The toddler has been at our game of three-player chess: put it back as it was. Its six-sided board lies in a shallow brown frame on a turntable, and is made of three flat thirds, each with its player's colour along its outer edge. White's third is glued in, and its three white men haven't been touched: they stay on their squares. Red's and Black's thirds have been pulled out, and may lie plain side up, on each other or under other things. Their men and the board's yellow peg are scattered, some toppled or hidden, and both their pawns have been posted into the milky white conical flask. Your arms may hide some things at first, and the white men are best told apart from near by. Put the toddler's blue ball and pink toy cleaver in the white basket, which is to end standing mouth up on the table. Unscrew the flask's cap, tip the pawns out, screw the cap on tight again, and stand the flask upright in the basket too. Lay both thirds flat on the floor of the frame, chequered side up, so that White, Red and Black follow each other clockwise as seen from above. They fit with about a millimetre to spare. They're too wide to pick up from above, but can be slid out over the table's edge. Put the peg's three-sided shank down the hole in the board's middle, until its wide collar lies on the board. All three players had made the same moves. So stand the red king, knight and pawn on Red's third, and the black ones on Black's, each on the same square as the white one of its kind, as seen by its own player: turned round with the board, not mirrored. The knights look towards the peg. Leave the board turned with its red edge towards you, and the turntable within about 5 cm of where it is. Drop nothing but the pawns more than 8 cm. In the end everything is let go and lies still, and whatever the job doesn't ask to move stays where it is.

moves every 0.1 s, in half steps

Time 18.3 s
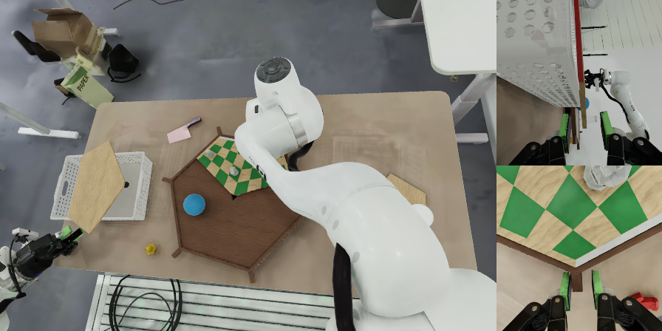C567 R493703346501600500430500571024e533609236 L336692286579499561500400499035e327586222

L533502524
L525502521
L515500511500498500465
L506500506498498500465
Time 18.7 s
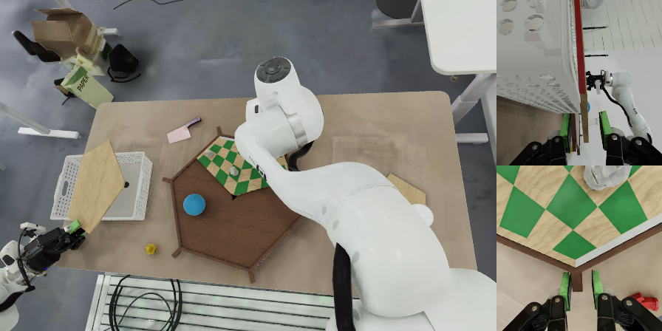C567 R493703346501600500430500571024e533609236 L341693290579500561500400500028e329586221

L500500500500500500467
L500498500500500500476
L500500500500500500486
L500502498500500500492
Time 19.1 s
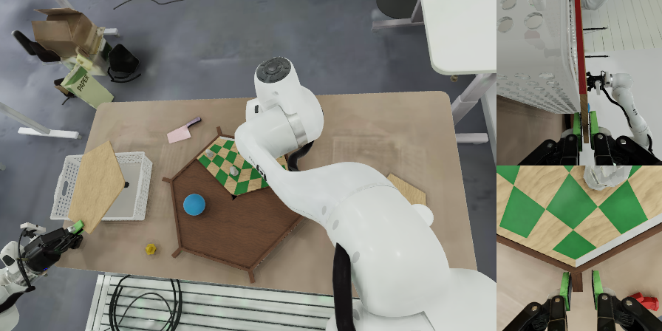C567 R493703346501600500430500571024e533608236 L341692290579500562500400500008e329585219

L500500500500500500492
L500500500500500500492
R500482500 L500486500
R500464500 L500474500
R509438487500508500500 L500450498
R515426475502518500500 L502436496
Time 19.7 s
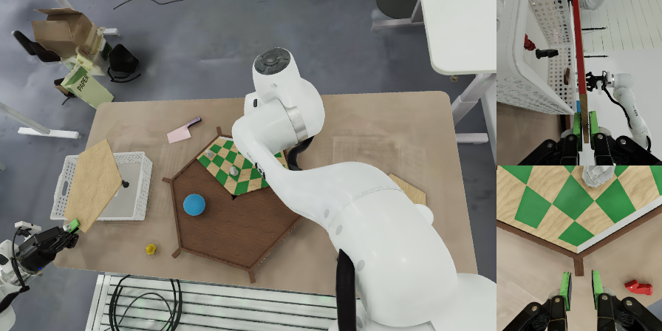C567 R494695346501600501433500574024e534605232 L341686290579500561500400500008e329583209

R533416450506542502500 L506424492496504502492
R544414431508558502500 L509420489492508502492
R552412421510564503500 L513408483482514505492
R548414425510566505500 L519402477474518507492
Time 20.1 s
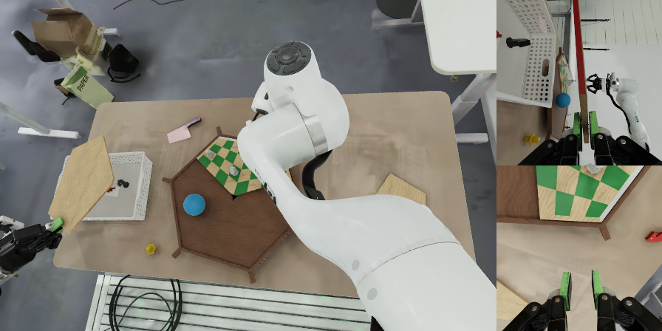C567 R503675333501600506470494595024e538591215 L343669287583507555502400509008e329582178

R548416427509566510500 L524394469467524512492
R550414425509566512500 L528392460465528514492
R550412425507566516500 L536398456461532518492
R550414423507564516500 L540398454459534520492
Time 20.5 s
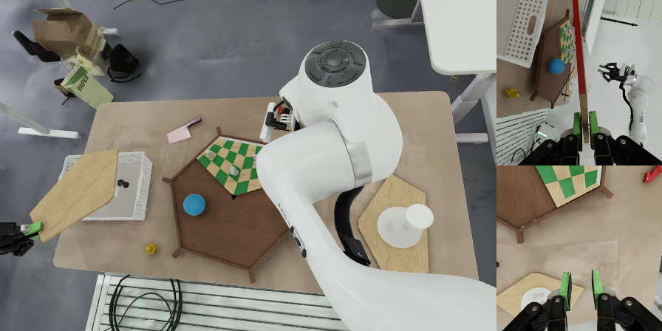C567 R514656319497599513520488597024e543581193 L350648279591528532517407533008e336587157

R548414425503564520500 L545404447457536526492
R548414425503566522500 L547408445458540530492
R544416429501562524500 L551418447460542534492
R544422431499558524500 L551426449462542536492
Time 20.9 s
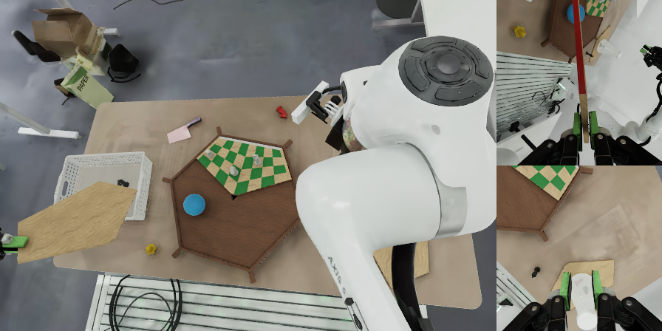C567 R524638304488598518565494576024e548579174 L361630267585552493548428549008e336586159

R529448450497540520500 L550440453466542538492
R518466469499524514500 L552446453468544540492
R503494490500510506500 L550456457472546542492
L550462463476546543492
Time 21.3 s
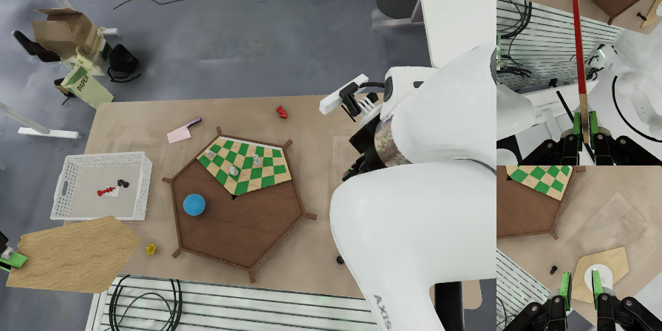C567 R528631299483597520576500565024e549579167 L372621256558568455581457540008e336582172

L550470467482546545492
L550474469486548545492
L553482473493548546492
L551488479495548546492
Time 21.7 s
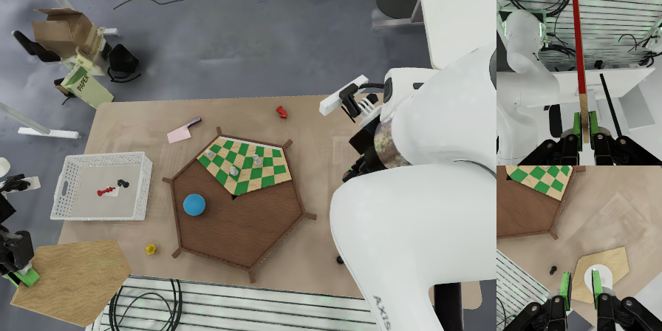C567 R528631299483597520576500565024e549579166 L382617250520575437598486515008e340579185

L551494483499550546492
L551498487502550544492
L552504493508550544492
L552508493510550542492
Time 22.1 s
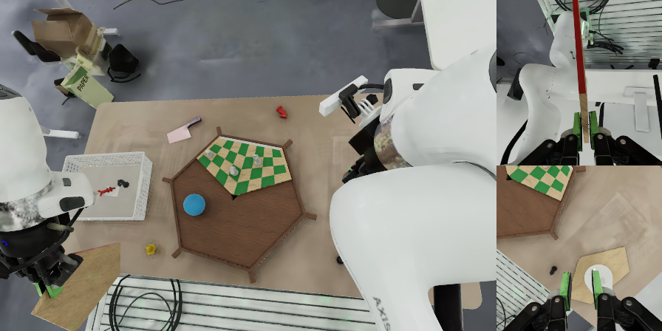C567 R527632298483596520576500565024e549579166 L394618246466574442594522474008e351580199

L552512499514552539492
L552518503518552539492
L552522505522554535492
L550524505524554533492
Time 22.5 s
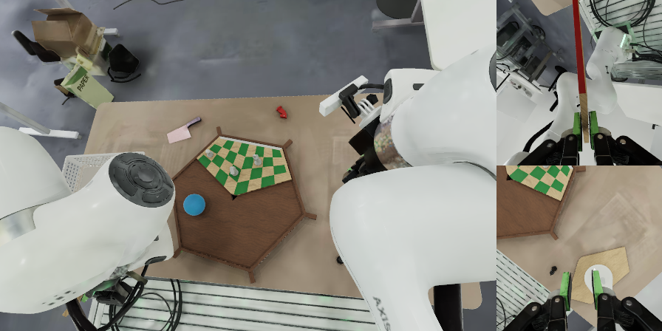C567 R527632298483596520576500565024e549579166 L406623246430566472568550447008e362582205

L553532511528554529492
L553538513529554526492
L553544515531554524492
L551544517533554520492
